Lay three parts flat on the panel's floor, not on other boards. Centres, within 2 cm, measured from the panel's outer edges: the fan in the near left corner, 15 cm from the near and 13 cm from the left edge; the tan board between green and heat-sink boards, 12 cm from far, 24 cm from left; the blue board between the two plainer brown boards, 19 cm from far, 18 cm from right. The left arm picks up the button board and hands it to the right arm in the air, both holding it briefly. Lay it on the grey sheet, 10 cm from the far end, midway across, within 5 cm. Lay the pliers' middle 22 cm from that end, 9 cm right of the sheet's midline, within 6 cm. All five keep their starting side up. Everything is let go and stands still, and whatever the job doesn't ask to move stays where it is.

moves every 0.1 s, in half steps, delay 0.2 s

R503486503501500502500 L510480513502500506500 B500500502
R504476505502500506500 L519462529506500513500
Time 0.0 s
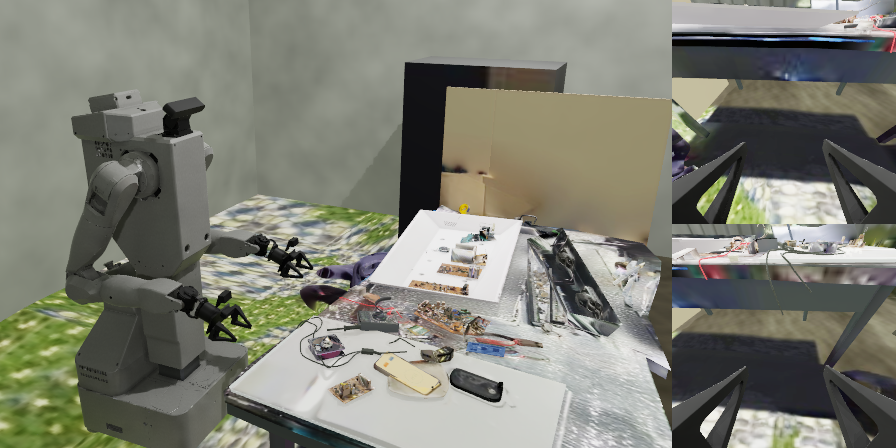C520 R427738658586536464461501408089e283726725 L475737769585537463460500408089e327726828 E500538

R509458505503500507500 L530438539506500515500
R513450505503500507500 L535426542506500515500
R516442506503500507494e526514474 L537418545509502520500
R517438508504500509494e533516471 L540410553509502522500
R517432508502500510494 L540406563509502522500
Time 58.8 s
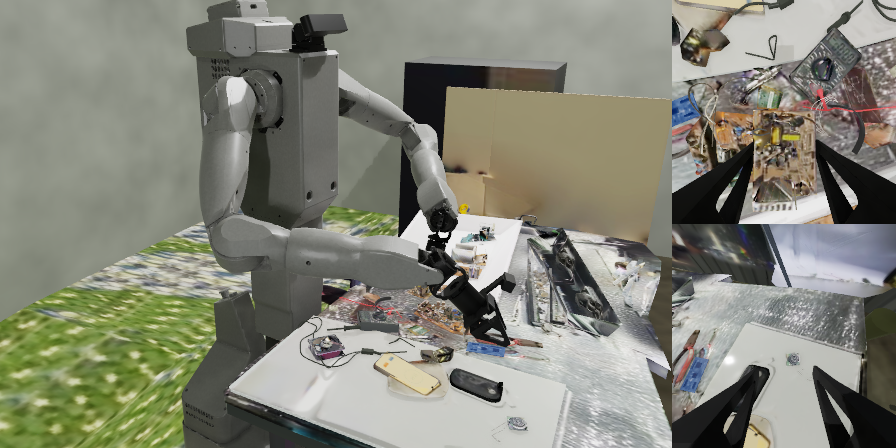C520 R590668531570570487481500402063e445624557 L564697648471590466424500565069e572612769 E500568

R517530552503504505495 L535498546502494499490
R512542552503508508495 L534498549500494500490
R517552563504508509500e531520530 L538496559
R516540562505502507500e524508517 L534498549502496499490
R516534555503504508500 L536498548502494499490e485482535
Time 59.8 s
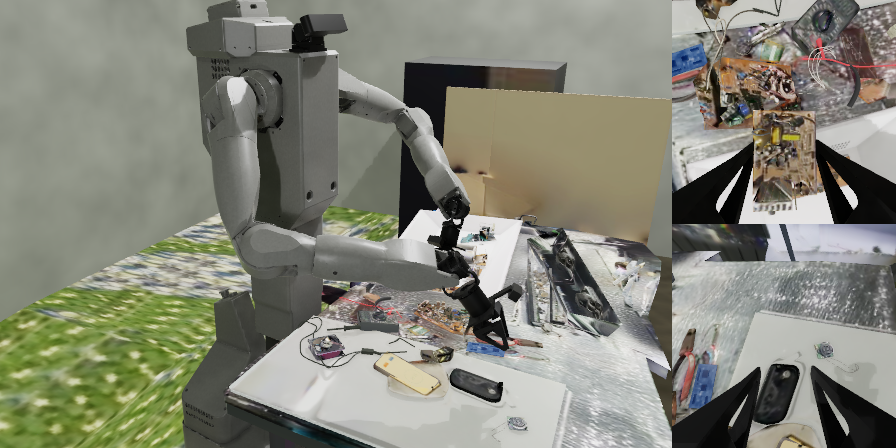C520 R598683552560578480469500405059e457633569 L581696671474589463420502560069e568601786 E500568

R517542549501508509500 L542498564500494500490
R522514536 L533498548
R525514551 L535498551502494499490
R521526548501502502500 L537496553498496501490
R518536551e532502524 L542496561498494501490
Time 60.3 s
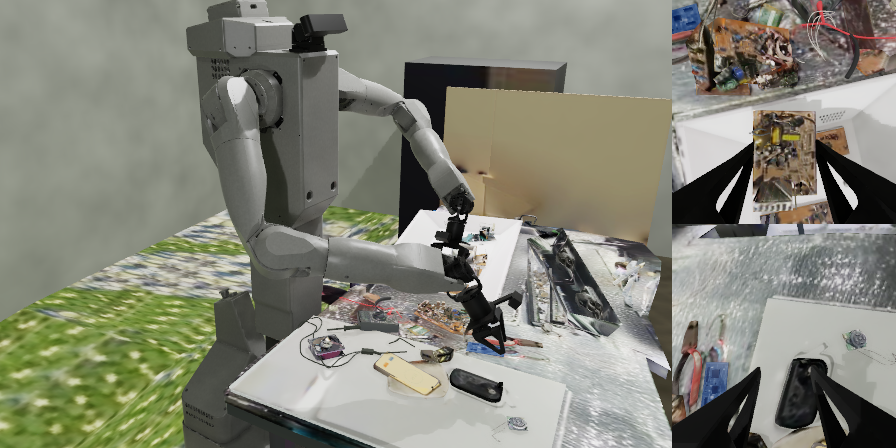C520 R601693564555581480465500406059e464636575 L588696685476590464417500556069e566595793 E500568

R512526542502500503500e524494510 L534498549
R513516537 L535498551
R519506521 L535496551500496500490
R522510521 L542496561500494500490
R513510522 L533498548
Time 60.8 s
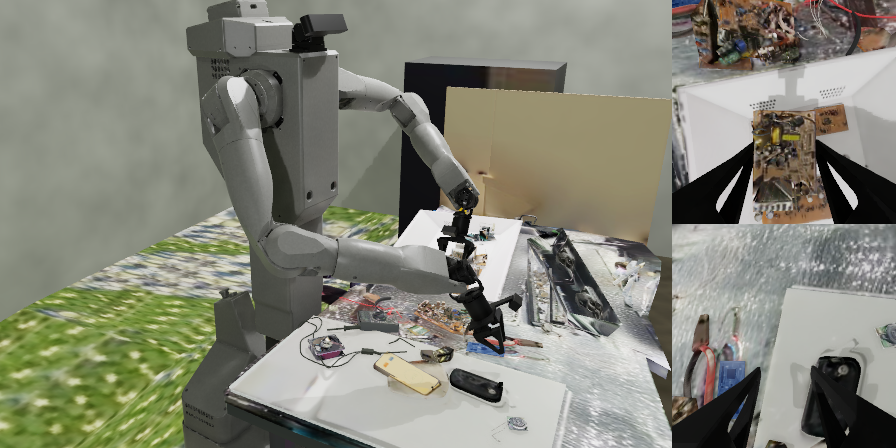C520 R604700574553583481465501406059e468637580 L596696696477590462416501554069e564589797 E500568

R509508523 L535496551500494500490
R506506515 L535496554
R506508515e510492498 L541496562500496500490
R502508510e508490494 L531498549
R503498505 L533496550502494499490
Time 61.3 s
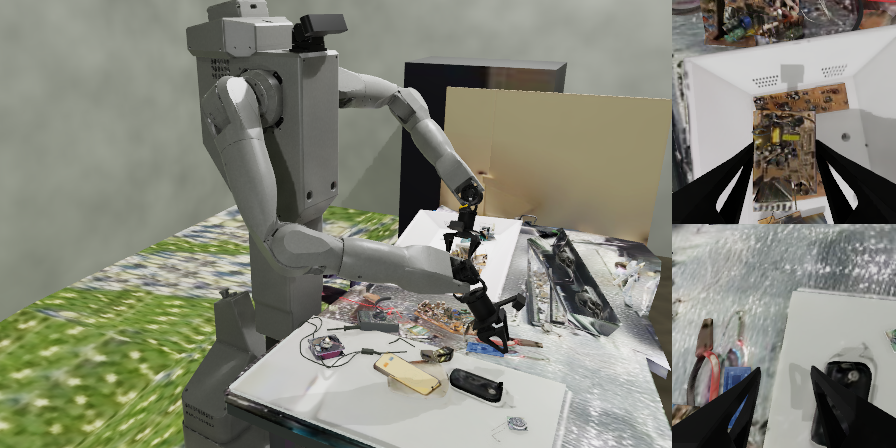C520 R607701577554582481464501407059e471637582 L603696706477589461414501551069e563586800 E500568

R505492497 L534496552
R503494498 L543498565498494501490
L531498549
L533498550
Re503490491 L534498552500498500490
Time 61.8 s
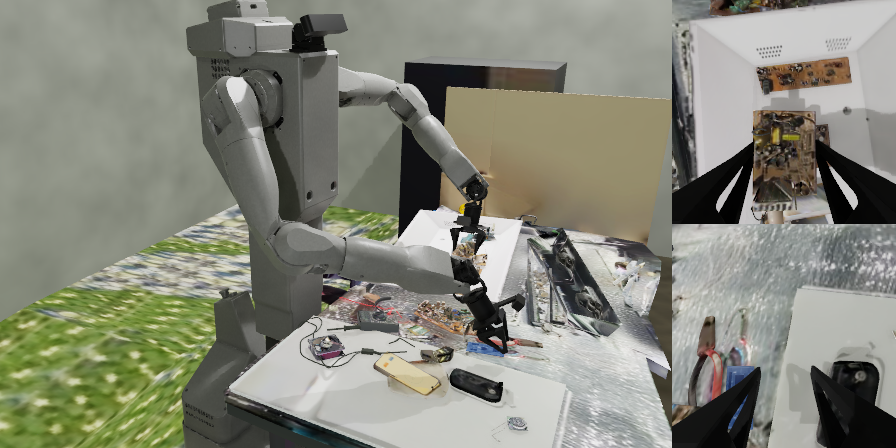C520 R607702579553582481465501406059e472636581 L612696720479589460412501548069e561582803 E500568

Re504488488 L540500557
R501494497 L528500544501496502490
R500494493 L523498537
R499498496 L522498531
L521500530499498498490e492506503
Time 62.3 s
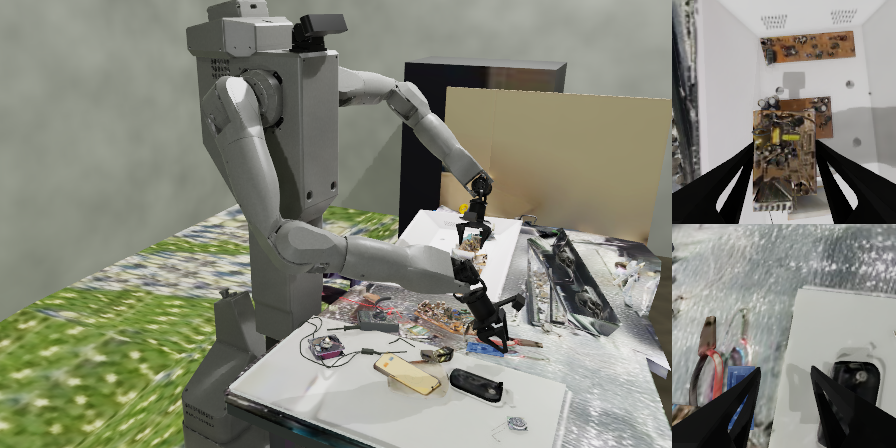C520 R608702579553582481465501406059e473635580 L619697732480590460411500546069e561581804 E500568

L520500525e492506503
L510504525
L498512528
L499508520
Re503488491 L506500513
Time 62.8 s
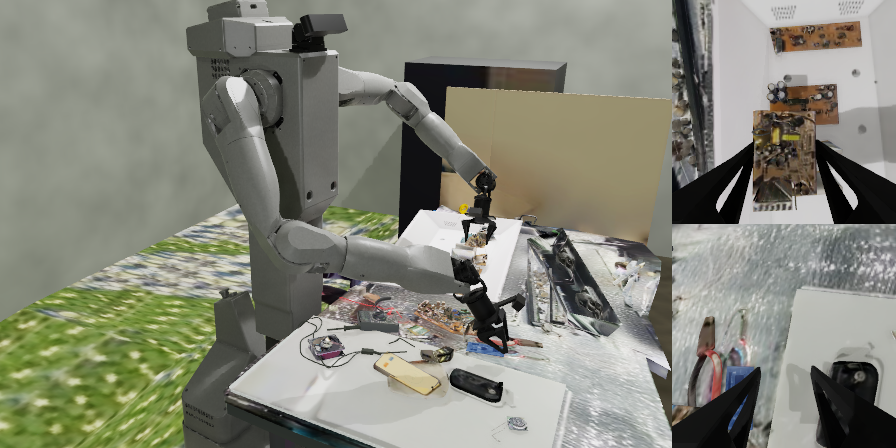C520 R607702578553582481465501406059e473635580 L625695738482589459410502544069e560581804 E500568

Re504488488 L508500511
R501494494 L509500513
R500494493 L506500508
R498498497 L502500503
hold
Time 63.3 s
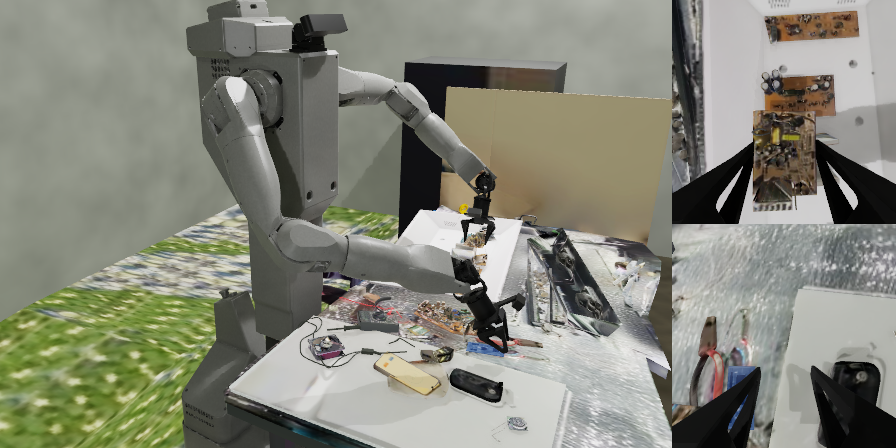C520 R608702579554582481465501406059e473634579 L626697742481590460410501544069e560582804 E500568

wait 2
B499505500
B499510500
B498515500
B498518500
R502498503 L501496502 B498519500
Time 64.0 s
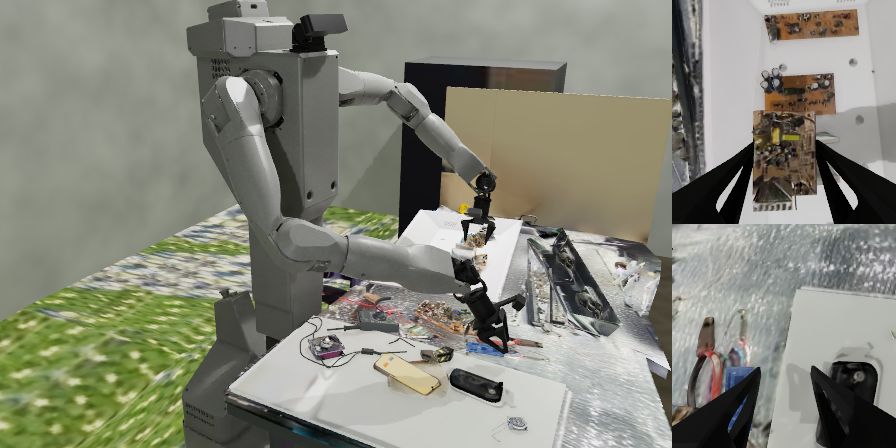C520 R608702579553582480465501406059e473634579 L626697742481589460410501544069e560582805 E500568

B498520500
B498520500
B498520500
B498520500
B498520500
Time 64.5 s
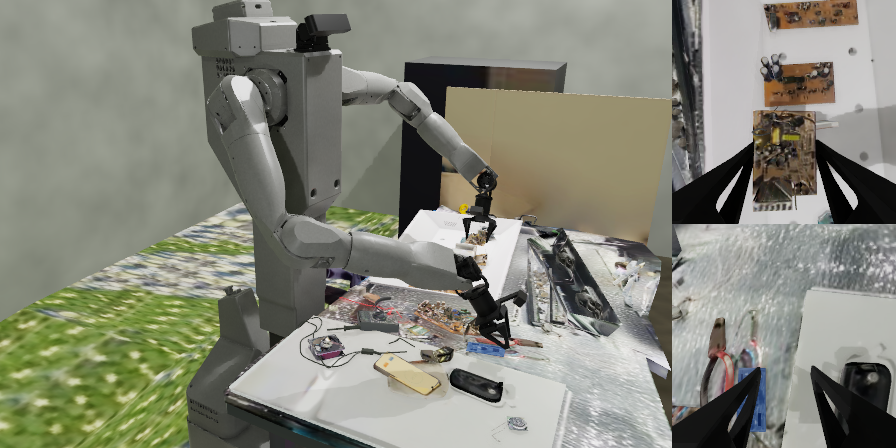C520 R610702584553582480465500406059e476634584 L628697748481590460410501544069e563582810 E500568

B498520500
B498520500
B498520500
B498520500
B499520500
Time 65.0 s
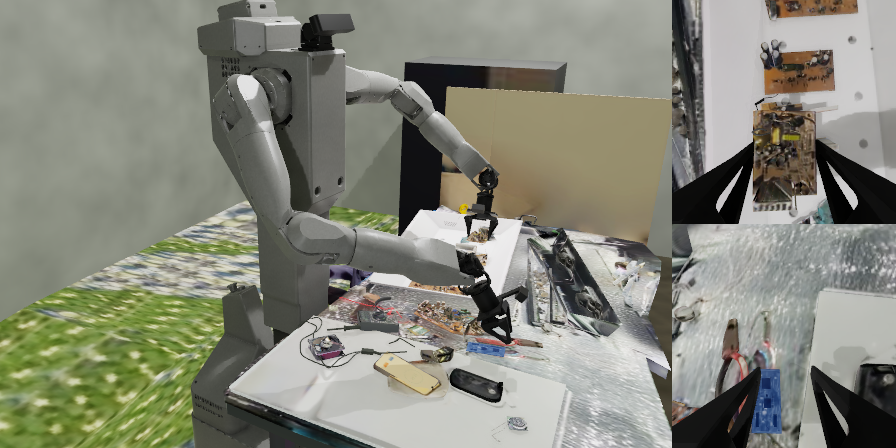C520 R613702590553582480465501406059e479634590 L631697754481590460410501544069e566582816 E500568

B499520500
B499520500
B498520500
B498520500
B498520500
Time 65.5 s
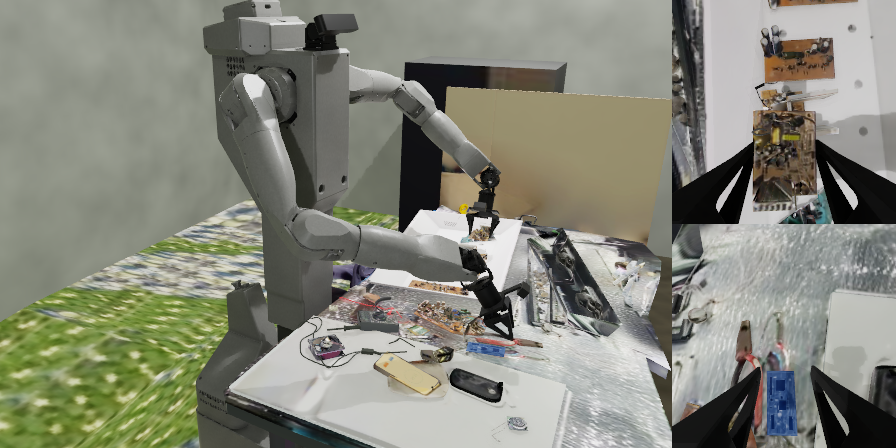C520 R616702596553582480465501406059e482634596 L634697759481590460410501544069e569582822 E500568

B498520500
B498520500
B498520500
B498520500
B499520500
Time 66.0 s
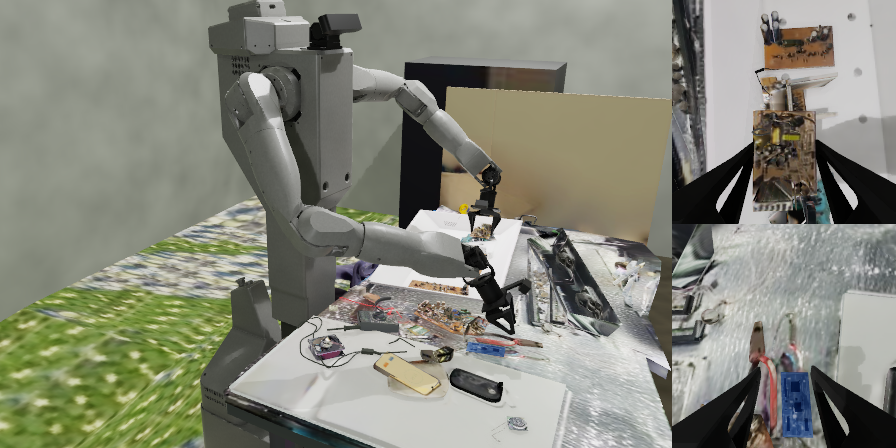C520 R619702602553582480465501406059e485634602 L637697765481590460410501544069e571582827 E500568

B499519500
B499519500
B498520500
B498520500
B498520500
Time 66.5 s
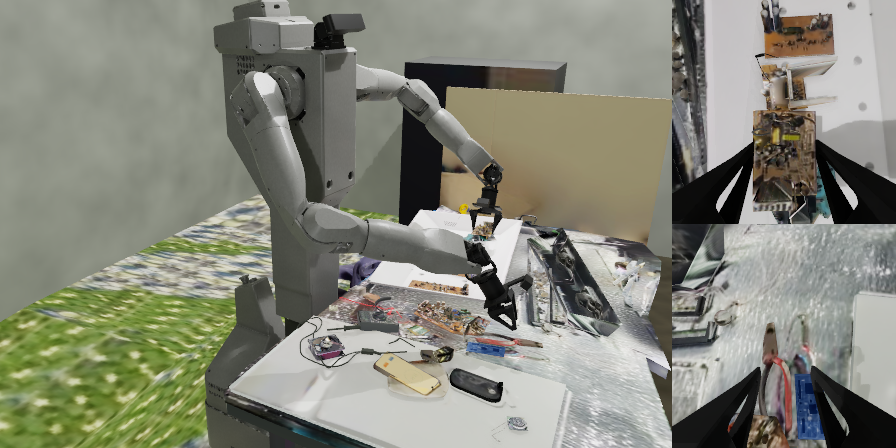C520 R621702607553582480465501406059e487634607 L640697770481590460410501544069e574582833 E500568

B499515500
B500510500
B500505500
hold
hold
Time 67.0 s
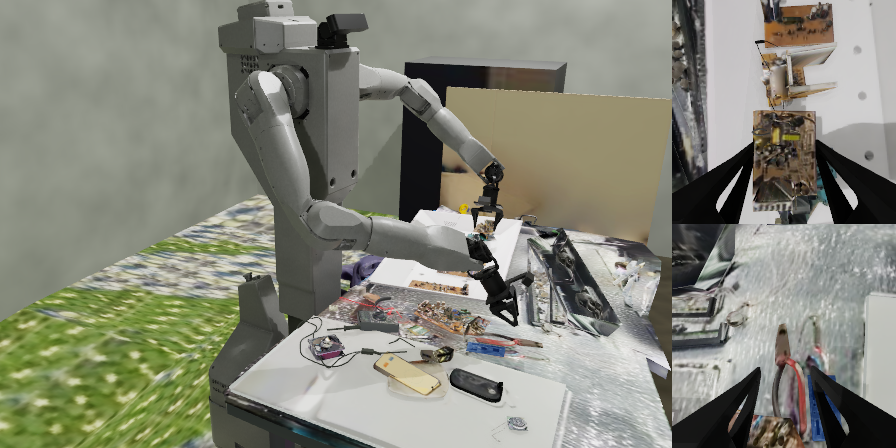C520 R624702612553582480465501406059e490634612 L642697775481590460410501544069e577582838 E500568

hold
R507514495 L499516498501498502490
R515532494 L498534497
R523550494 L495552496501496502490
R529552499498498501500 L490562492
R527542501 L494560495
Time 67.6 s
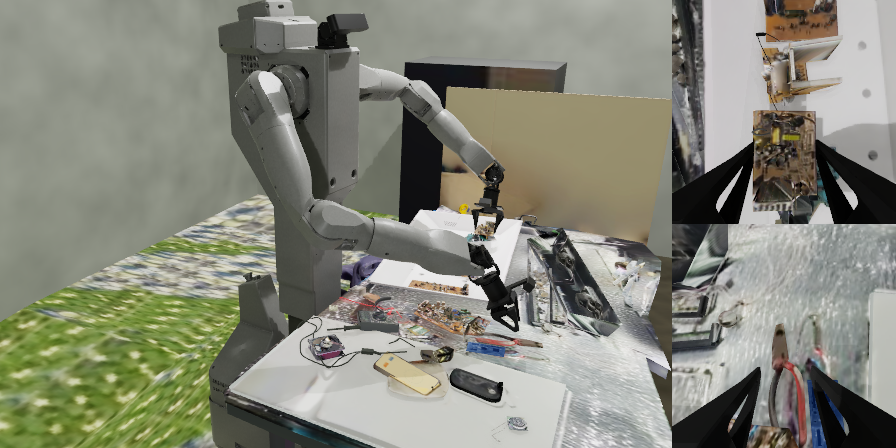C520 R625707610553582480464501407059e492634614 L643700776481590460410501543069e577584837 E500568

R524530500 L494558499
R518520497 L499540498
R512516496 L501526497
R510510500 L501512497
R507506500 L500506500
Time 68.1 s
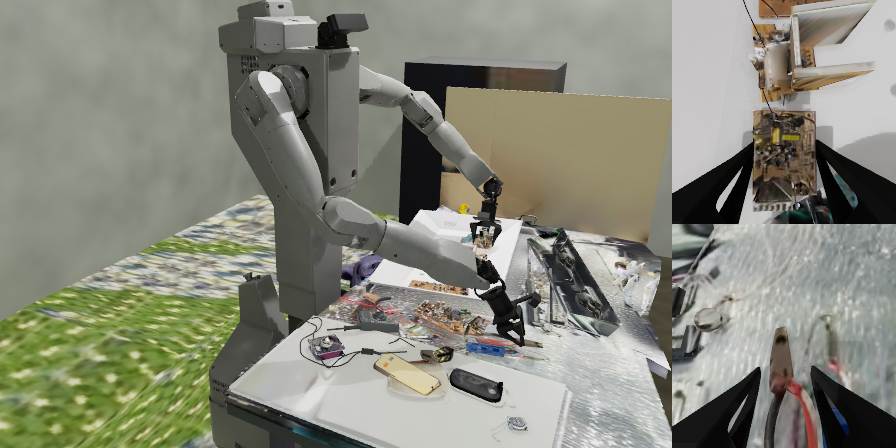C520 R630717610553583480465500406059e499633620 L642713775481590460410500543069e578593832 E500568

R506500501499498498493
R504498502499498498493
R501498502500500500486
R499500498498500501486
R499500498498500501486
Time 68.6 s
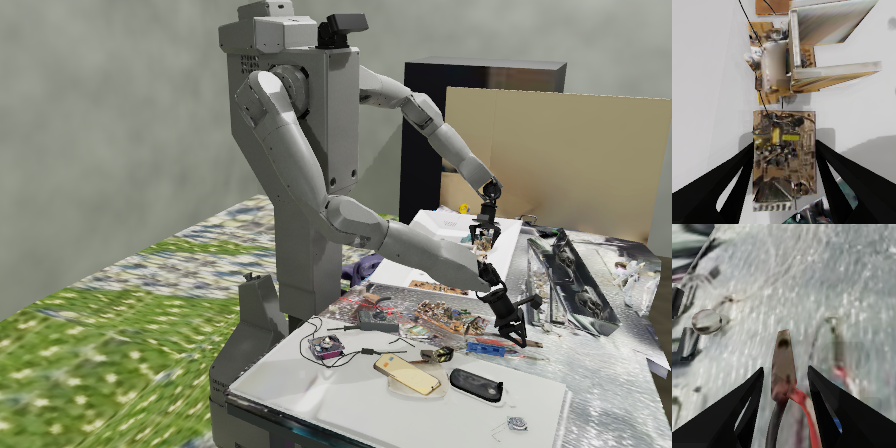C520 R631719610554582481465501406049e501633622 L641714774480589460410500543069e578594832 E500568

R499498498500500500486
R499498498500500500486
R500500500500500500486
R501500502500500500486
R499498503500500500493
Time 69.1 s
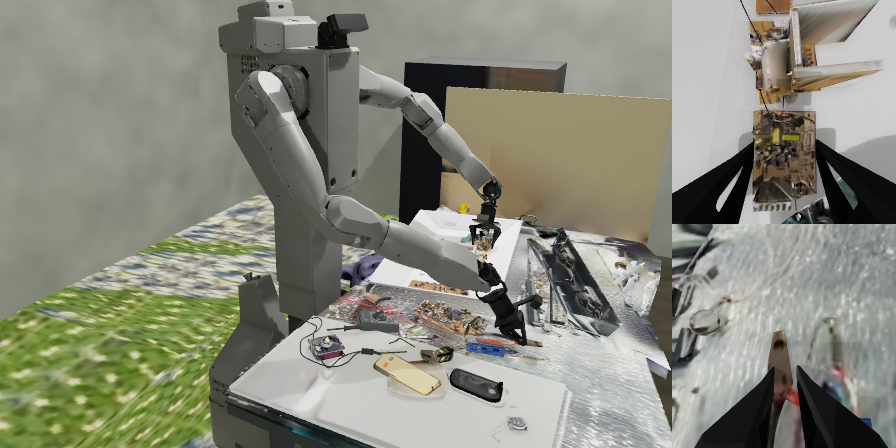C520 R631719610554582480465500406025e501633622 L642714775481589460410500543069e578594832 E500568

R500498500500500500493
R500482500500500500493
R499466498
R501470502
R505466494
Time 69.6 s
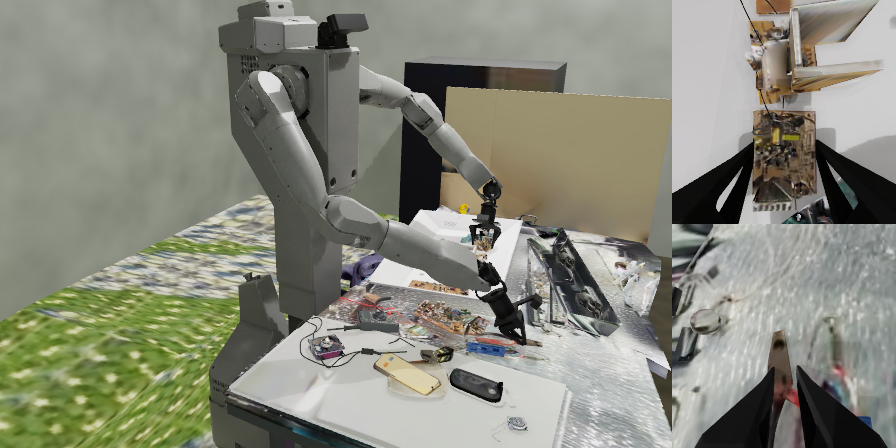C520 R630718610553582480465499406025e501633621 L642714775481589460410500543069e578594832 E500568

R503466493
R505462497
R507466495
R507470495e496500498
R507474495e497500499
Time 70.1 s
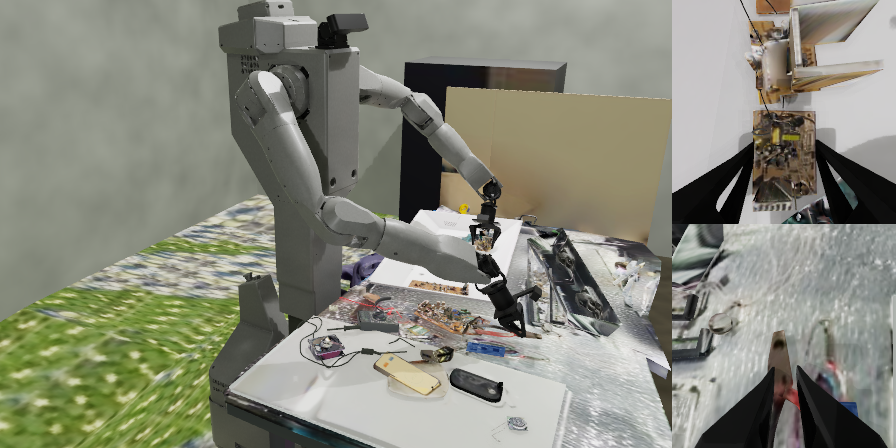C520 R630712611553582480465500406025e498633619 L642714775481589460410500543069e578594832 E500568

R505478497
R501482502
R502478499
R502480496
R504486495
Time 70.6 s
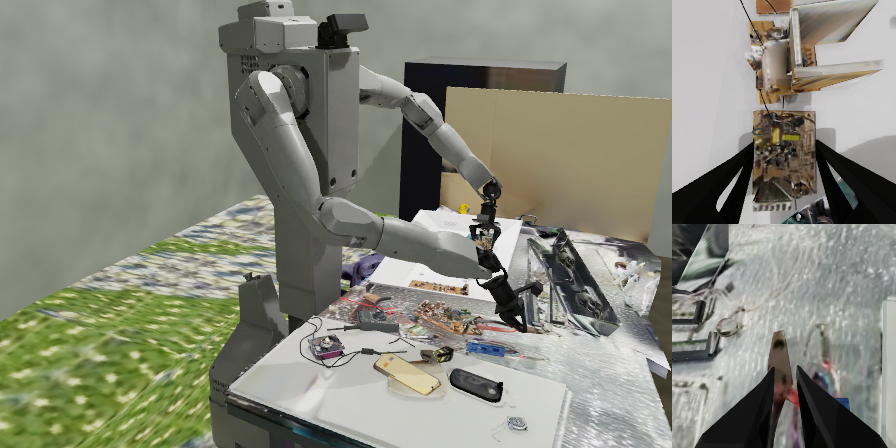C520 R630709611553582480465500406025e498633618 L642714775481589460410500543069e578594832 E500568

R505490497
R503490498
R503490498
R503490498
R503490498
R503490498
R503492498
R503494498
R503496498
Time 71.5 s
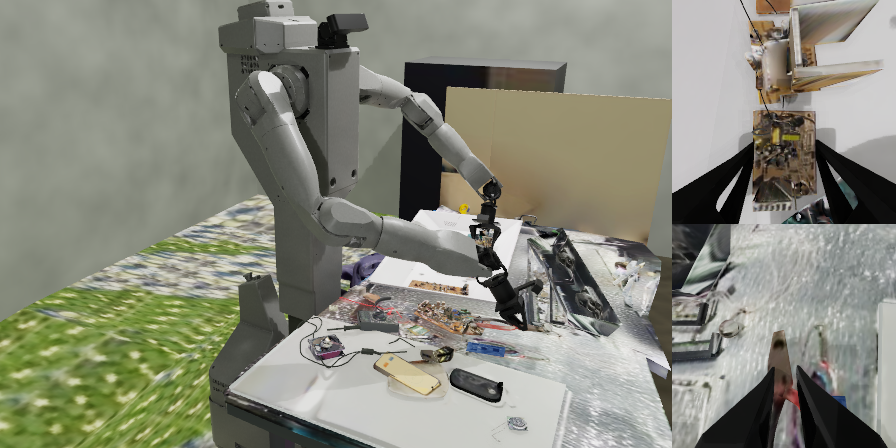C520 R630707610553582480465500406025e497633617 L642714775481589460410500543069e578594832 E500568

R503494498
R503494498
R503494498
R504494499
R503494498
R502494499
R502494499
R503494501
R503496501
R502496499
R502496499
R502496499
R502496499
R503496501
R502496499
R490486478 L500504500
R475476457 L502512503
R462472434 L501514502
R453478418 L498512497
R454482427 L496510491
R457486435 L497506492498500501514
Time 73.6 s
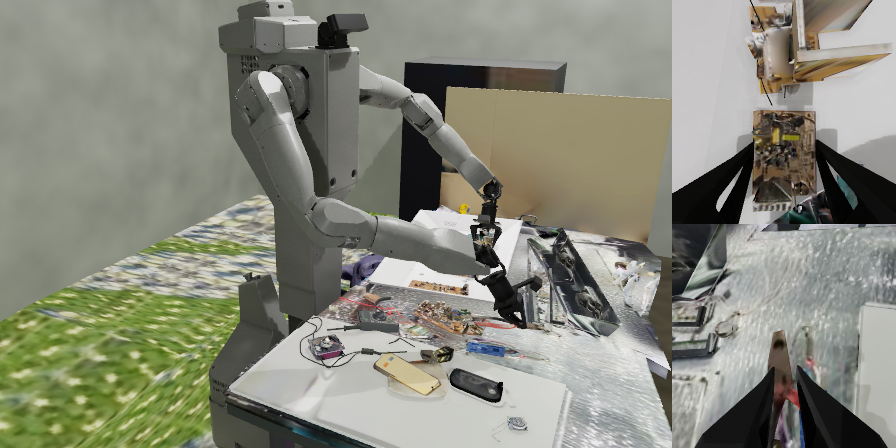C520 R627703603554582480466500406025e492632612 L643715777482590460409500542069e578595831 E500568

R459488438 L498502497498500501511
R458492439 L498500497498500501510
R471494459
R469498451
R463498447
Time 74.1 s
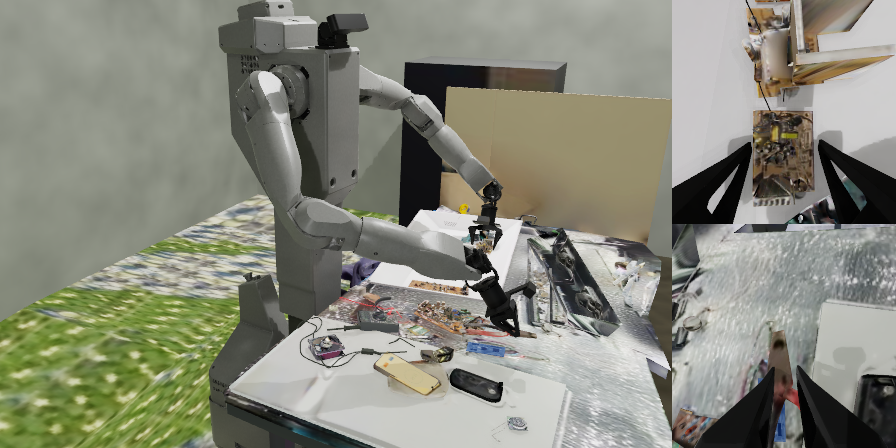C520 R617700588554582480465500406025e483629602 L643716776481589460410500543078e578596831 E500568

R458498439
R466500448
R465502442 L501488497
R466500444 L499476498
R462498439 L499466498
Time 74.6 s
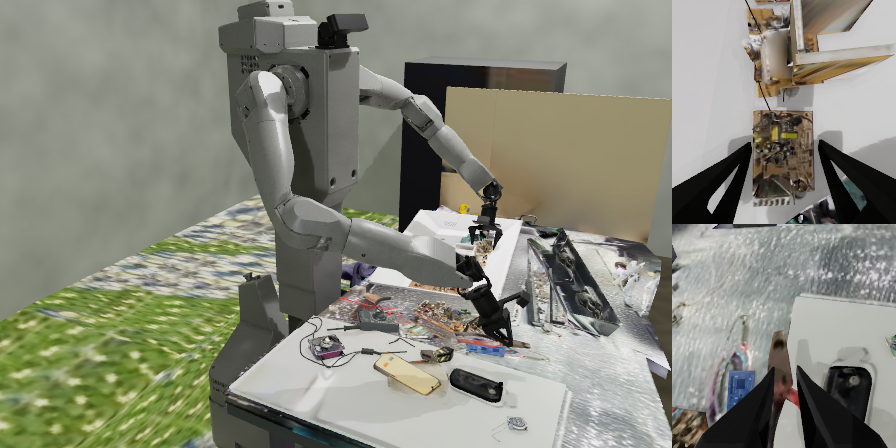C520 R609700576553582480465500406025e476626597 L643716776481589459410500543078e578596831 E500568

R469496448 L499472503
R467496442 L502466506
R465498442 L497456499
R460498435 L495444493
R468498447 L497460499
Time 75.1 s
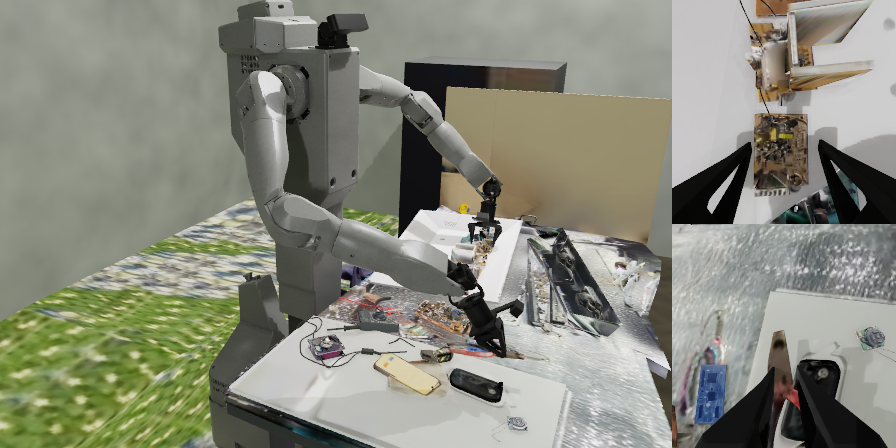C520 R602700565553582480465500406025e470623592 L641712775481589459410500543078e577592833 E500568

R466498441 L493460493502502499507
R463498440 L482456481500504500507
R460496435 L474446467498506501505
R469498448 L487460482
R466498441 L484464477502504499500
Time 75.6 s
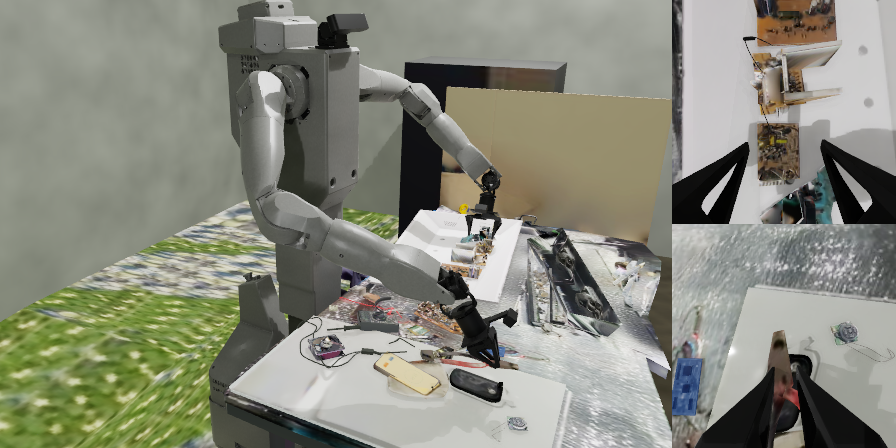C520 R595700554554582481465501406025e466621589 L638704773480589460410500544084e577586837 E500568

R463498440 L469466466502506499500
R459498434 L456460448500508500500
R468496447 L474472467
R467502445 L476478468500506500500
R466508448 L467480460502506499500
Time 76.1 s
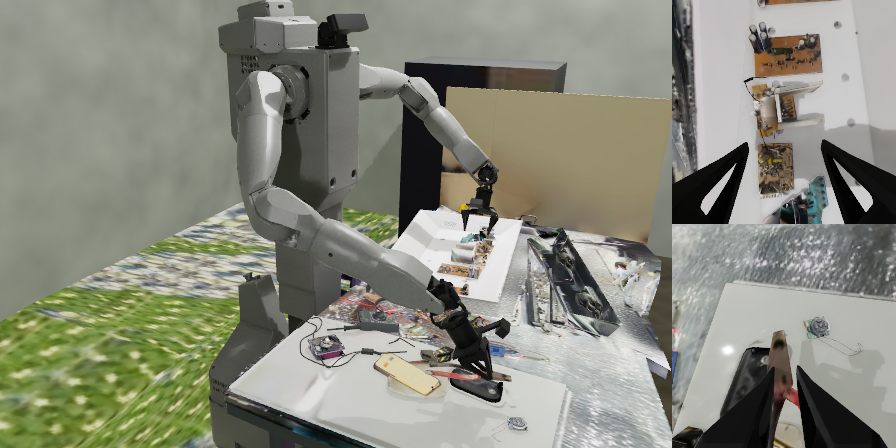C520 R586700541554582481466501406025e461617585 L631695763478589460412500547085e576580839 E500568

R465510442 L453478443499508498500
R463516440 L451484437499508498500
R463518440 L452490441500508500500
R464522445 L451492439500510500500
R477514467 L466494455498508501500
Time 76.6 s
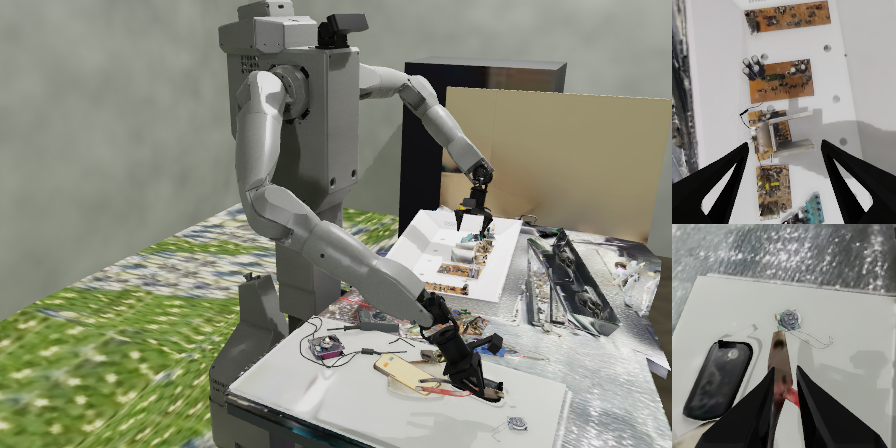C520 R579702528554582481465501406025e460615584 L622692753477590462414500551085e576579839 E500568

R485516474 L468494457500506500500
R488518476 L462496453502506499500
R484526470 L449494438499510498500
R485518479 L464494452497506499500
R490516485 L464494455498506501500e497526492
